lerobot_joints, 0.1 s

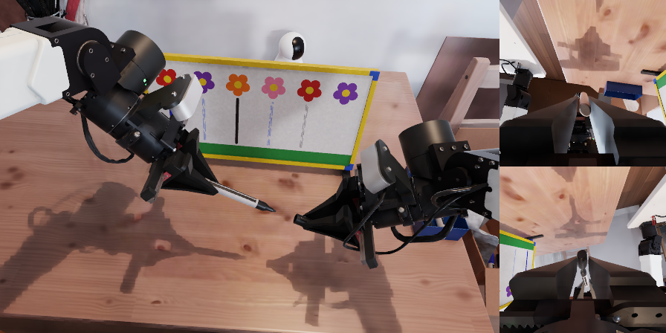R joints 12 89 54 -33 -54 -52, 272 -96 156, 3 86 -52, -97 14 17, 14. L joints -24 101 89 -65 43 61, 290 49 203, -14 -70 -70, 99 -4 -16, 12. Camera 2 -11 586, 65 1 -76, 5 -100 3
{"right_j1.pos": 12.3, "right_j2.pos": 88.8, "right_j3.pos": 53.9, "right_j4.pos": -33.4, "right_j5.pos": -54.3, "right_j6.pos": -52.4, "right_grip.pos": 16, "left_j1.pos": -24.2, "left_j2.pos": 100.6, "left_j3.pos": 88.7, "left_j4.pos": -65.2, "left_j5.pos": 43.5, "left_j6.pos": 60.9, "left_grip.pos": 14}

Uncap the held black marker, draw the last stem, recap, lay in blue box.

{"right_j1.pos": 10.1, "right_j2.pos": 88.9, "right_j3.pos": 53.9, "right_j4.pos": -37.3, "right_j5.pos": -57.7, "right_j6.pos": -58.1, "right_grip.pos": 0, "left_j1.pos": -22.4, "left_j2.pos": 100.4, "left_j3.pos": 89.7, "left_j4.pos": -69.0, "left_j5.pos": 46.1, "left_j6.pos": 64.8, "left_grip.pos": 0}
